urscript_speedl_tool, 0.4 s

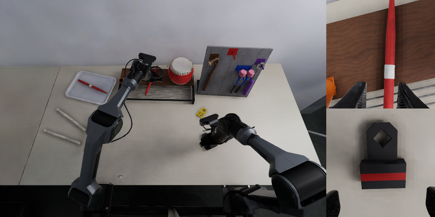R 215 777 222, 0 100 -1, 91 1 41, 82. L -96 736 565, 4 87 49, 95 11 -28, 27. Camera 850, -2 89 45, 100 2 0

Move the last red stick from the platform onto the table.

speedl(in_tool([0.000, 0.000, 0.000, 0.00, 0.00, 0.00]), a=5) # right
rq_move(35) # right
speedl(in_tool([-0.001, 0.000, 0.001, 0.00, 0.00, 0.00]), a=5) # left
rq_move(182) # left
